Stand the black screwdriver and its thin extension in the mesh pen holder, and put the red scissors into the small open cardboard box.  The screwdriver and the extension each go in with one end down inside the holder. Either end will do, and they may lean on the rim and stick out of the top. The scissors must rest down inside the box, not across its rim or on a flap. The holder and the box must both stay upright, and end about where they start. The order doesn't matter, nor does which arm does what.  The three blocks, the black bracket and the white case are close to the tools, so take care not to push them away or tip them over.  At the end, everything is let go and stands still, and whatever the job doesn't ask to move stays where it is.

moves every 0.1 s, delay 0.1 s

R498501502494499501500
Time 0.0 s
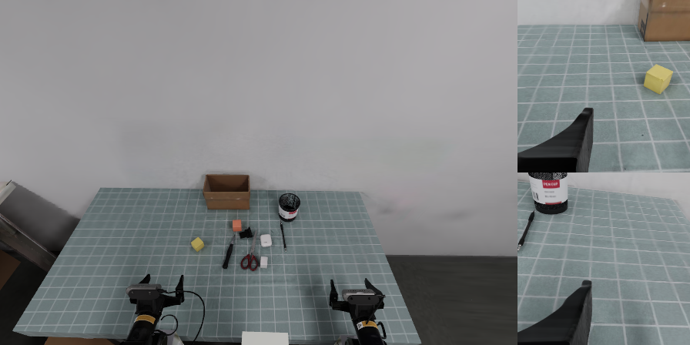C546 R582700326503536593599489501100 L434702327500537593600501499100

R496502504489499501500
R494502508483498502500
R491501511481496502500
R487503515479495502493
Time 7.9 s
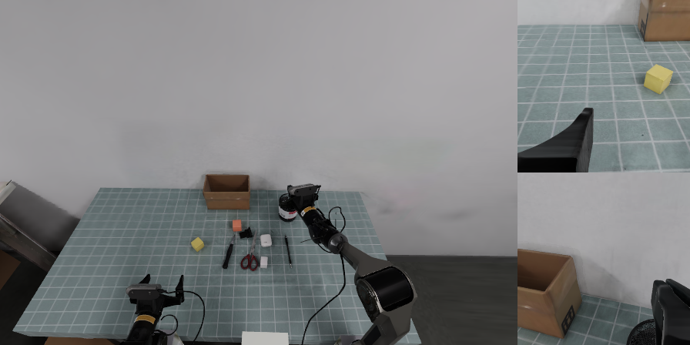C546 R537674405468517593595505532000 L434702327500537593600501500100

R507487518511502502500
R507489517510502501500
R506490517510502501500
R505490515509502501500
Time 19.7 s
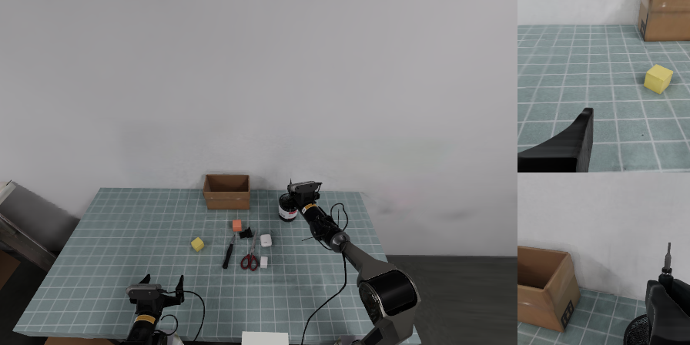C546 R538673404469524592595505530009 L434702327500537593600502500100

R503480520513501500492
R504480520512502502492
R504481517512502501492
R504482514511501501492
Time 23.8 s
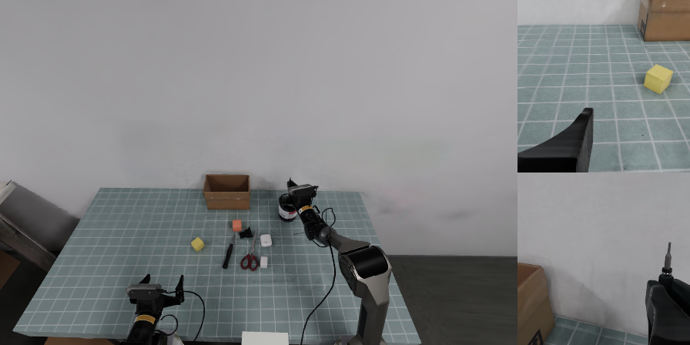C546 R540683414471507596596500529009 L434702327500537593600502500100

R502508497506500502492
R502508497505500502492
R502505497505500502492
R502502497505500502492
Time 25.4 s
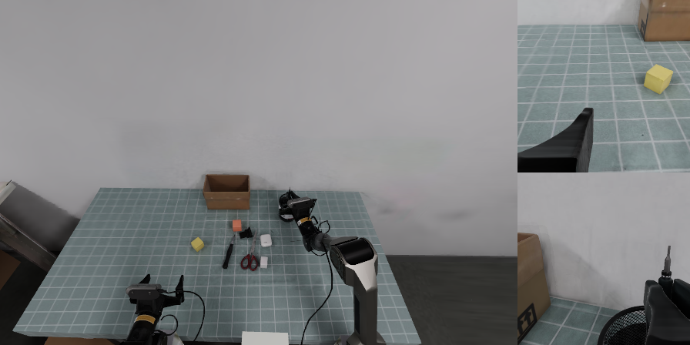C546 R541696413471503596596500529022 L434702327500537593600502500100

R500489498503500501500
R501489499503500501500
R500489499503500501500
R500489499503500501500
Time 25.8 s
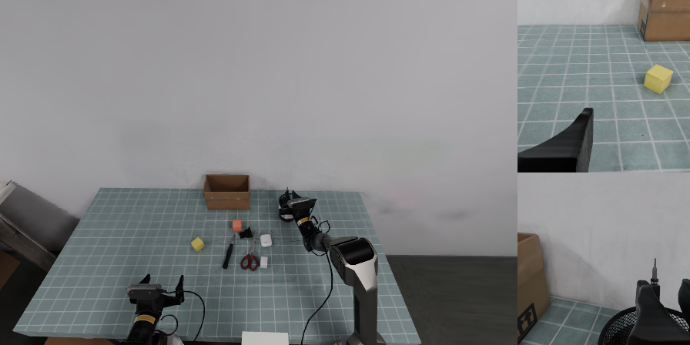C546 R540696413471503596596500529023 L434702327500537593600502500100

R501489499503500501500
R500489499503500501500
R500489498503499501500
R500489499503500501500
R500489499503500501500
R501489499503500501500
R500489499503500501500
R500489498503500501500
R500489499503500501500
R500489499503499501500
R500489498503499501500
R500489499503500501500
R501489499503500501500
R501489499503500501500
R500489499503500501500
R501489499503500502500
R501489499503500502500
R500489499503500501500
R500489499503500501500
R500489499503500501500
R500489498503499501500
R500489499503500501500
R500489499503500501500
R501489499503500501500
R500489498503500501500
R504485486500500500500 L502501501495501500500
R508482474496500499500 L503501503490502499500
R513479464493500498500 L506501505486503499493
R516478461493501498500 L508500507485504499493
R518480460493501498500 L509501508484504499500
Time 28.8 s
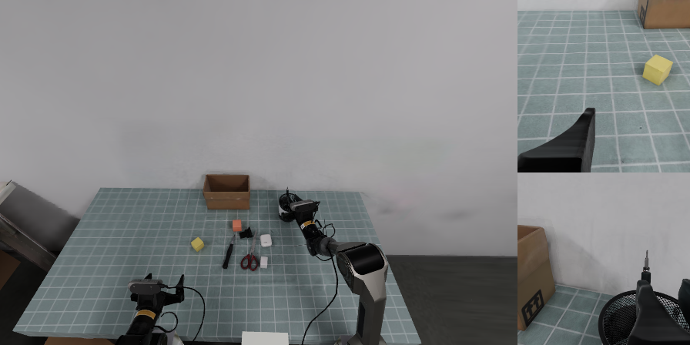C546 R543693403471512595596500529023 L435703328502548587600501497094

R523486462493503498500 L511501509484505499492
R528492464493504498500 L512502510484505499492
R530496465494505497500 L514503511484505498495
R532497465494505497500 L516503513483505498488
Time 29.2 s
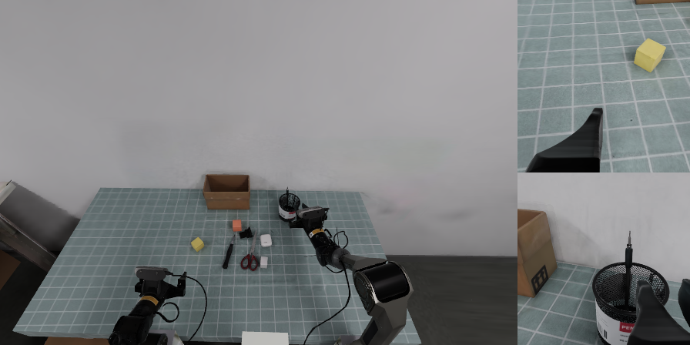C546 R550693391475523594597500526023 L439703331507563577600500492086

R532497465495506498500 L518503515483506499489
R532498466496506498500 L518504516483506500494
R532497466497506498500 L521505518484506500485
R532497466497507498500 L523506520484506500485
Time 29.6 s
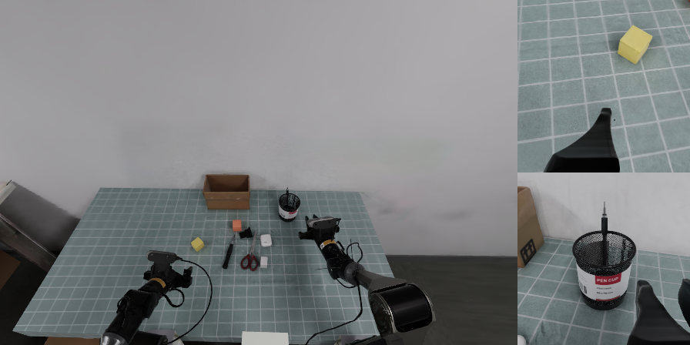C546 R560694379481531593598499520023 L444704337512576564599497485068

R532496466498507498500 L525506522483505501492
R531496466499507498500 L528507525484505502486
R532496467499508499500 L530509527484504502486
R531496467500508499500 L531510528485503502493
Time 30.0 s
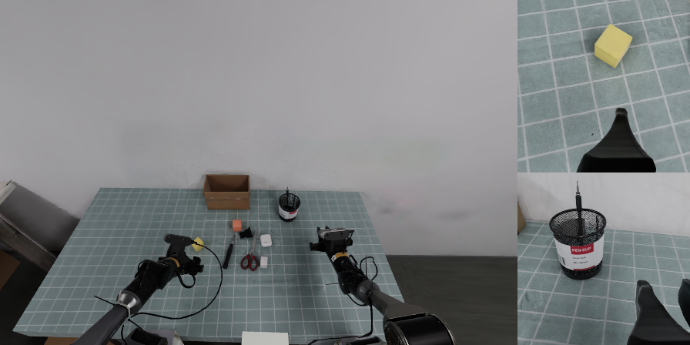C546 R570695368489535593599498512023 L453706345514586549598495480048

R522495477501506499500 L522508519489502502500
R521495476502507499500 L522508519490501502492
R523494474502508499500 L524511522490501502492
R529495470502509499500 L529513526489501503500
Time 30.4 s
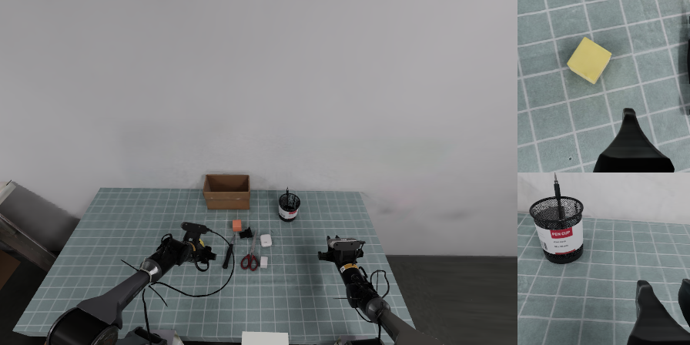C546 R577695359496536593600497505023 L461709353513592537598495479040

R523497476502507500500 L523510520491501502500
R513496486502504500500 L523511519492500502500
R504495494 L525513521492500503500
R502494498 L528515524492499503500
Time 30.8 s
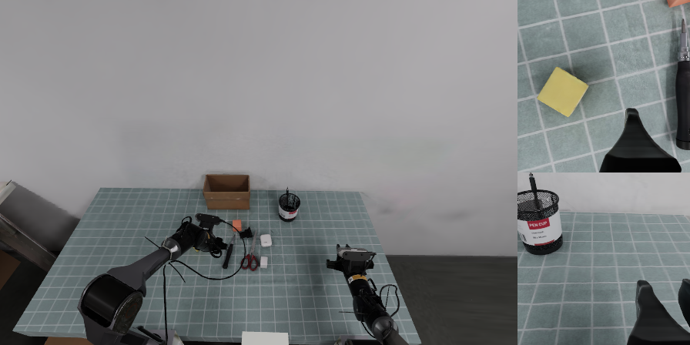C546 R582695353502537593600497499023 L470713361511595529598495479040

R501494499 L522513519493499503500
R501494499 L519511516495499502500
R501494499 L516510513496499502500
R501494499 L515509512496499502500
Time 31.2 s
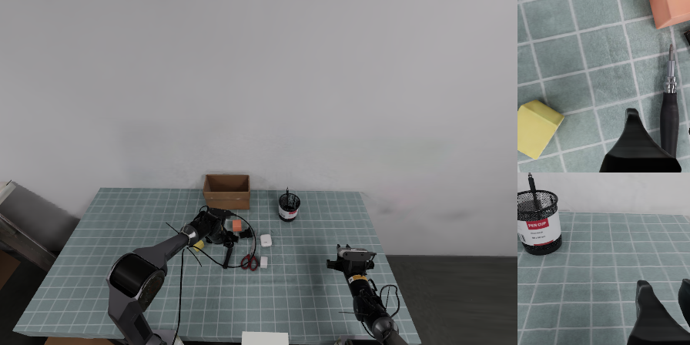C546 R582695353502537593600497499023 L476717368509597524598495480040

R501494499 L513508510497499502500
R501494499 L511506508497499502500
R501494499 L509505506
R501494499 L508504504
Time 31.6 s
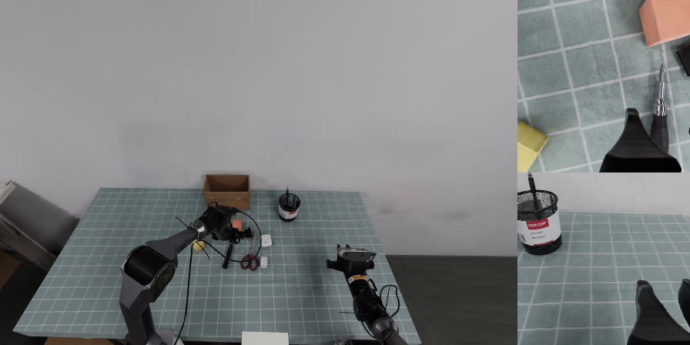C546 R582695353502537593600497499023 L480719371508597522598496481040

R501494499 L507504504
R501494499 L507505504498500501500
R501494499 L507505504
R501496499 L506504502
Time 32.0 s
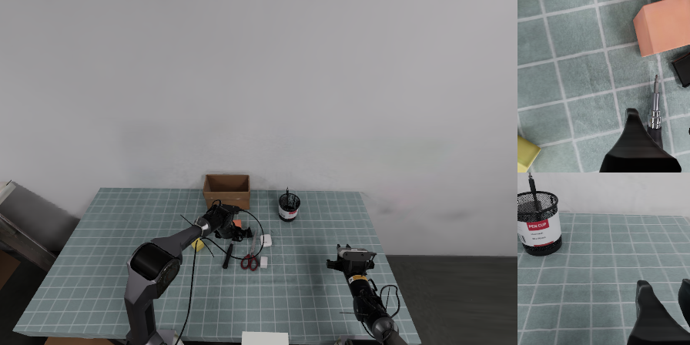C546 R582694353502536593600497499023 L482720373508597521598496481040

R501497499 L504502499
L503501498
R500498500 L502501498
L502501498
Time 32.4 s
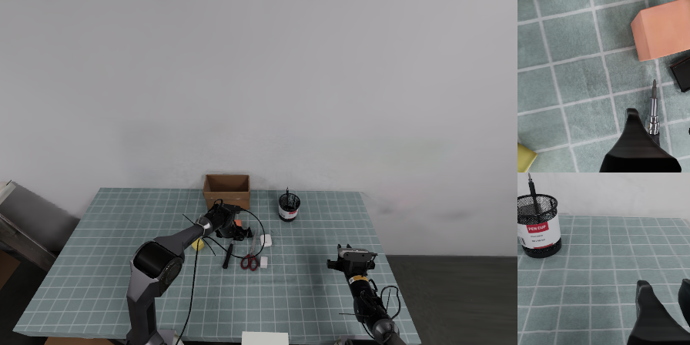C546 R583694353503535593600496498023 L482721374508597521598496481040

L502501498
L502501498
L502501498
L502501498
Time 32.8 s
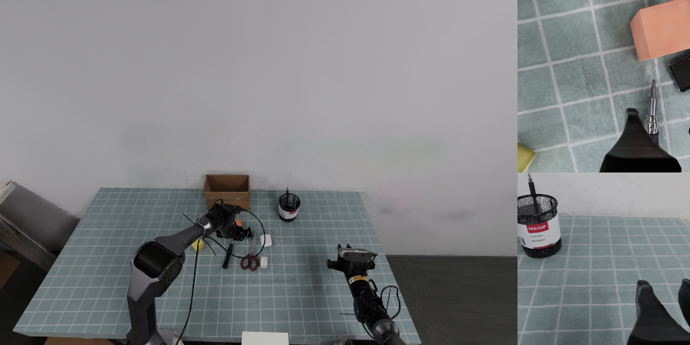C546 R583694353503535594600496498023 L483721374508598521598496481040

L501500499
hold
hold
hold
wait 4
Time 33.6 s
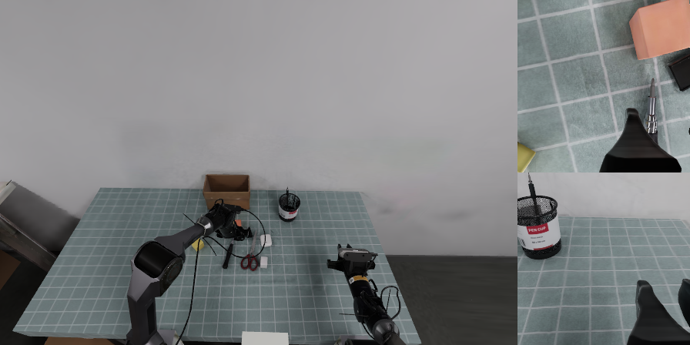C546 R583694353503535594600497498023 L483721373507598520598497481040

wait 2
L501509499498500501500
L501518498497500502500
L500522496495500503500
L499522496495500503500
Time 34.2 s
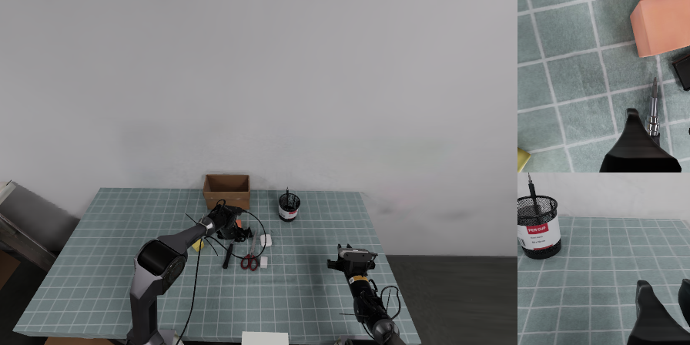C546 R583694353503535594600496498023 L483725372505598517598498481040

L499516497497500502500
L499511498498500501500
L499506499
L500504499
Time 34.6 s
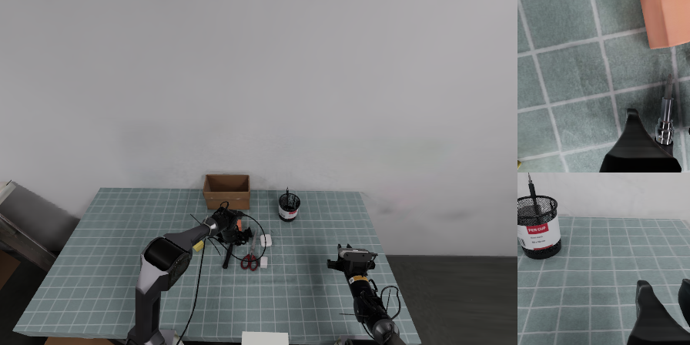C546 R583694353503535594600496498023 L483729372503599514598499482040

L500502500
L500502500
L500502500500500500460
L500502500500500500460
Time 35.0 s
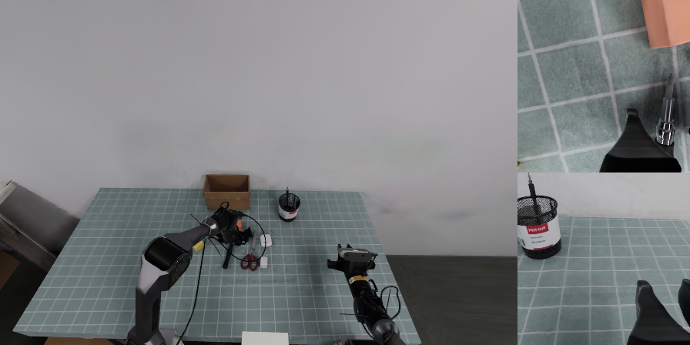C546 R583694353503535594600496498023 L483729372503599514598499481025

L500502500500500500475
L500502499500500500490
L500502499500500500490
L500502499500500500490
L499486498501500499490
L498470496502501498490
L502456499509503495490
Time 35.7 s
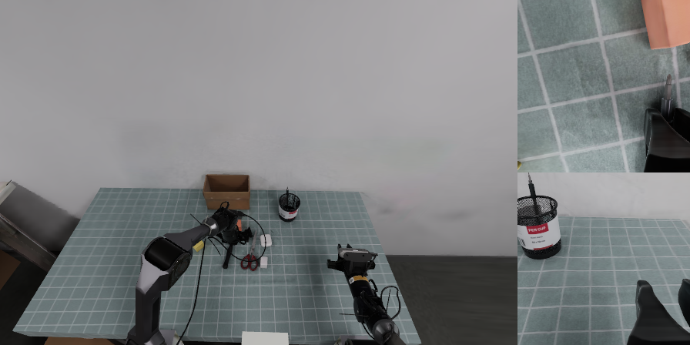C546 R583694353503535594600496498023 L483727372503599515598499482011

L507448502515505491490
L517451509520508489490
L526456516522510488490
L534460521522511487490
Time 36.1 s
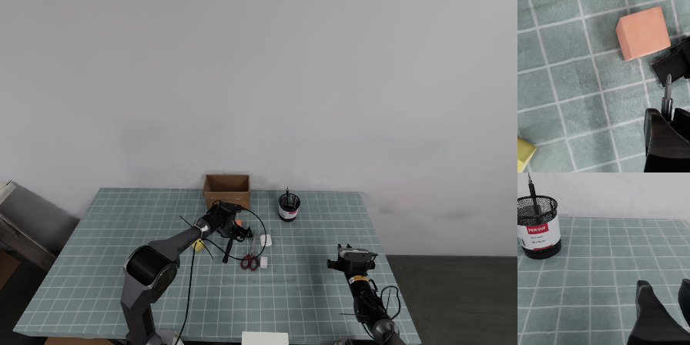C546 R583694353503535594600496498023 L487712374514594531597494475011

L537461523522512487490
L539460525522511487490
L542457526523511487490
L544452528524510487490
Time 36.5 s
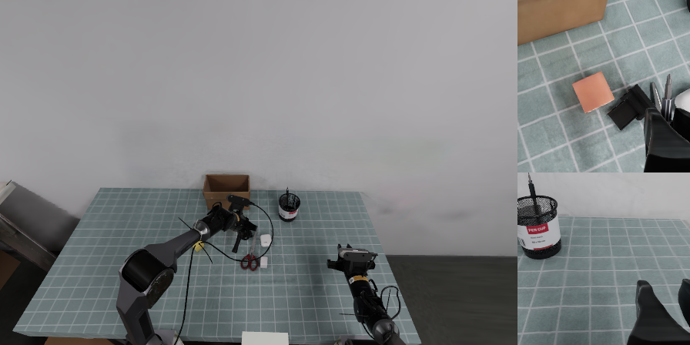C546 R583694353503535594600496498023 L498703381529583547592489462011

L545451529525510487490
L545452530525509487490
L545455530524509487490
L545455529524508487490
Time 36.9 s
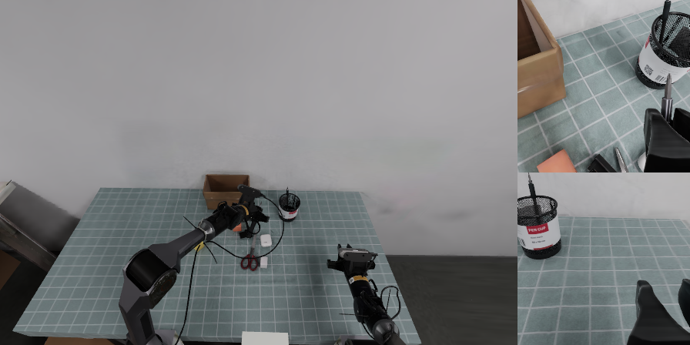C546 R583694353503535594600496498023 L513691390545565561585489449011

L545454529525507487490
L545453529525506487490
L544453529525506488490
L540457527524505488490
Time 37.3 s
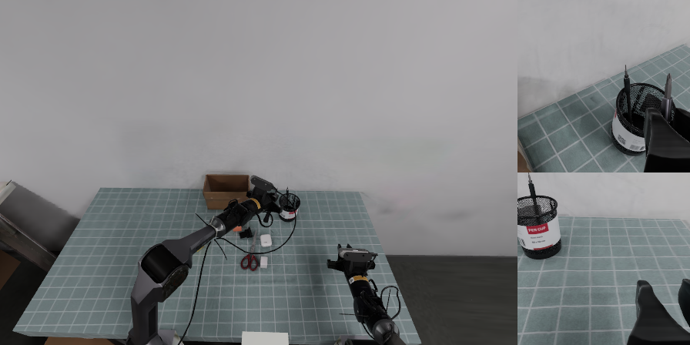C546 R583694353503535594600496498023 L528680399557542570580492440011

L535462523521504489490
L529467519518503491490
L519474512513501493490
L515477510511501494490
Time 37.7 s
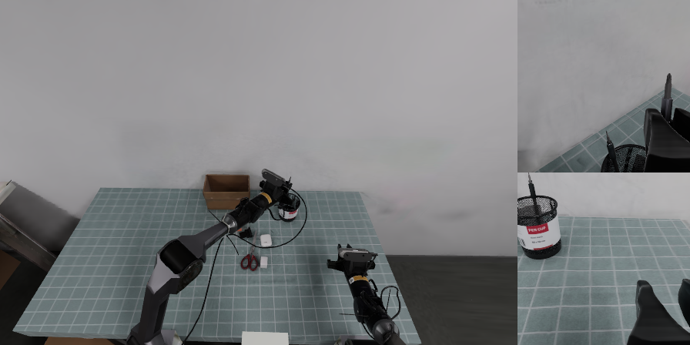C546 R583694353503535594600496498023 L538673406563524573576496436011

L513479510511500494490
L512480510510500494490
L511482508510500495490
L509482507508500495490
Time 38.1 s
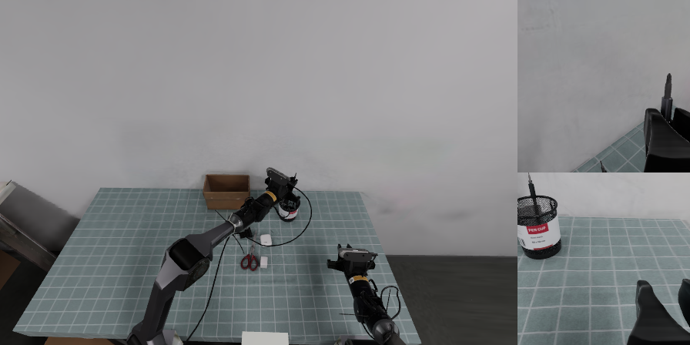C546 R583694353503535594600496498023 L543671408565516574576498435011

L507482506507500495490
L506482505507500495490
L506482505507500495490
L506483505507500495490
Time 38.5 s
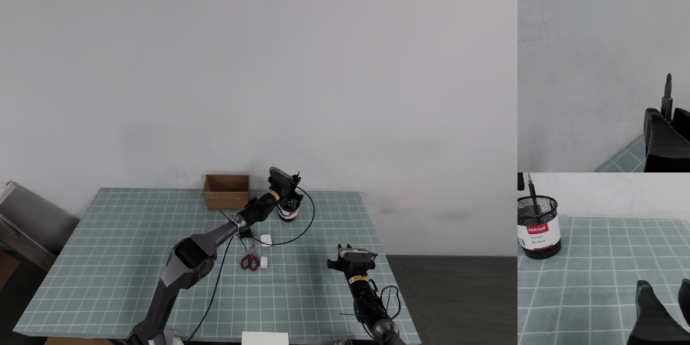C546 R583694353503535594600496498023 L545670410565511575575499434011

L504484503506500496490
L501485502505500497490
L500486501504500498490
L499485501504500498490
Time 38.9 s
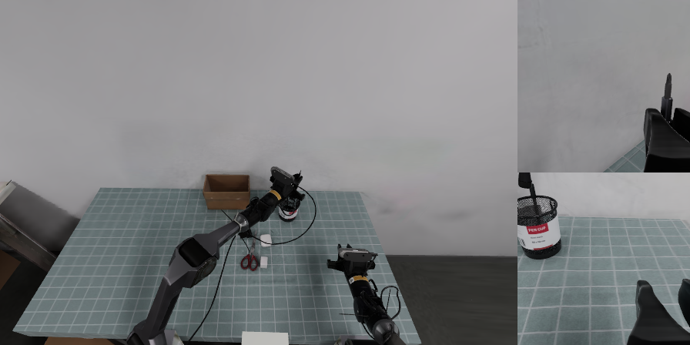C546 R583694353503535594600496498023 L547670411566509575575499434011

L499486500504500497490
L499487500503500497490
L498487501503500497490
L498488501503500498490
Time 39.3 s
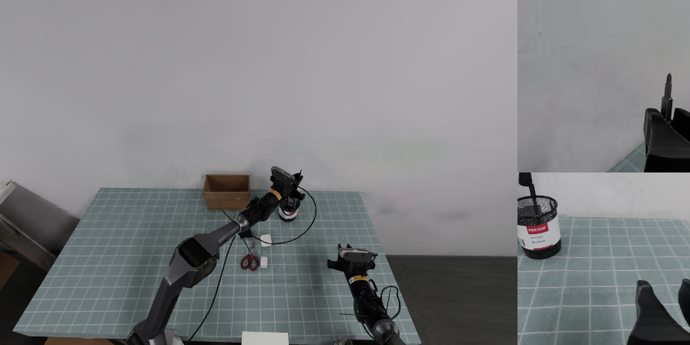C546 R583694353503535594600496498023 L547669411566508575575500434011

L498488501503500498490
L498488501503499498490
L498488501503499497490
L498488501503499498490
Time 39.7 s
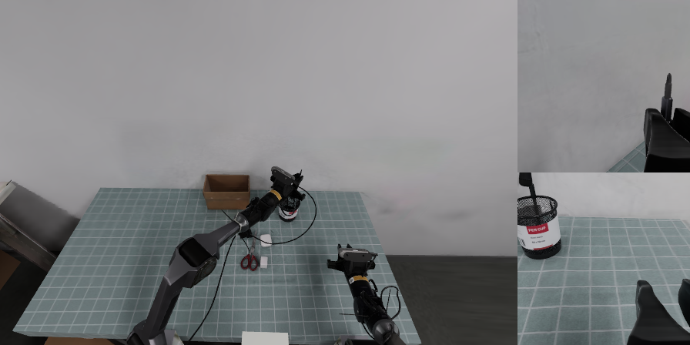C546 R583694353503535594600496498023 L547669411566508575575500434011

L498488501503499497490
L498488501503500498490
L498488501502500497490
L498488501502500497490
